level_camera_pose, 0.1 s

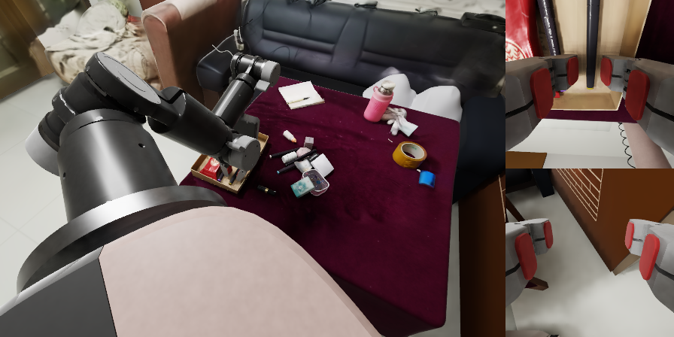R 677 735 -145, 64 66 39, 52 -1 -85, 106. L -72 751 553, -9 98 -18, 90 0 -43, 36. Base. Head 58 52. Camera 776, 0 79 61, 100 0 0
R669684214564566539552499415106 L482688388491598482590500457036 B500500500 E500500

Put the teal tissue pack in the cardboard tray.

L481687387491598482590500457035
